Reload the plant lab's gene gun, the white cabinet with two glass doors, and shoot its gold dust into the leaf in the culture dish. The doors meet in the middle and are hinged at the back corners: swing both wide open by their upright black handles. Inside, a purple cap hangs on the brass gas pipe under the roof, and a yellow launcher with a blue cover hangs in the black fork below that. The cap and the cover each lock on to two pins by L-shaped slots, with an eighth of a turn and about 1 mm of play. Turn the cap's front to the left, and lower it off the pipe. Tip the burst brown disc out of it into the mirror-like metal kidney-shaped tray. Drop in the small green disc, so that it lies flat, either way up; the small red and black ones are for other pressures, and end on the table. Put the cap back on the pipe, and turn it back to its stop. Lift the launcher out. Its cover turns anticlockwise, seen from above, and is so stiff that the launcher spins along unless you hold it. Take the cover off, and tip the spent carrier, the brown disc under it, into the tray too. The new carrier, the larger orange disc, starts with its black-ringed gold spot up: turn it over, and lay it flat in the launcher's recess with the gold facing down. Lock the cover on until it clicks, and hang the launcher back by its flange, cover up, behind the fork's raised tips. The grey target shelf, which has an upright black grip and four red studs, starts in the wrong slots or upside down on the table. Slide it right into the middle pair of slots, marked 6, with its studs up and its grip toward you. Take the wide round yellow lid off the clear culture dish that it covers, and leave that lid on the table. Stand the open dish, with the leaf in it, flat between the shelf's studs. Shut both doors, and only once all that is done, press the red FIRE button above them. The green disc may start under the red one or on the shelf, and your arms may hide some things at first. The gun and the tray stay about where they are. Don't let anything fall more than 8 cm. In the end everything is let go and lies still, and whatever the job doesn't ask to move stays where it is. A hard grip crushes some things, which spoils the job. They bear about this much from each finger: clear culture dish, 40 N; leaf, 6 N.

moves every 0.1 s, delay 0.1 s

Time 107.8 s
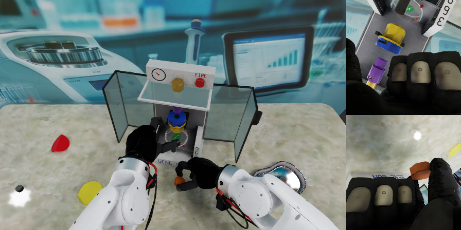C546 R501665332427567488499482402030e590617241 L491636358569549553441496580068e429629235

R478527502516491483490e489503518 L502503533487492510500
R484525502512493487490 L502502523491495507500
R488523501507496493490 L503500515495497504500
R496521501503498496490 L501501507497499502500e514499505
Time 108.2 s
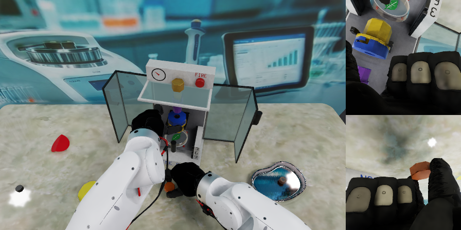C546 R494675332441581495507499400030e586618246 L490637368558564551434500575071e434628250

R499518501 L503499502e514501496
R501512502
R501508502
R501503501500500500526
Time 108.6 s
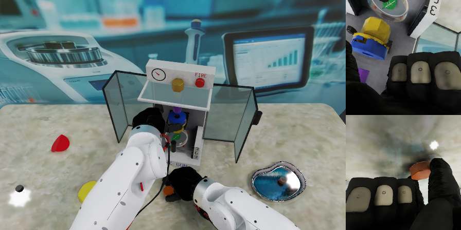C546 R494681332442582495507499400030e584619247 L491637369558564550434500575071e438627251

R500501501500500500526 Le505501497
R500500501500500500513 Le505501497
hold
hold
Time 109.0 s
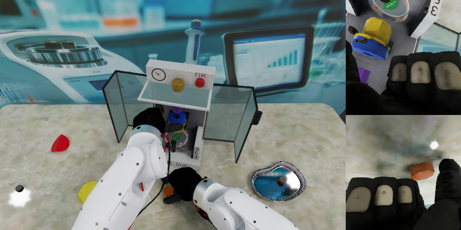C546 R493681332442582495507499400049e583620247 L491637368558564550434500575071e439627251

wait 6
R500496500 L503501503
R500491500 L506501506
R502481500501500502500 L511502512
R504474501501501503500 L515503516
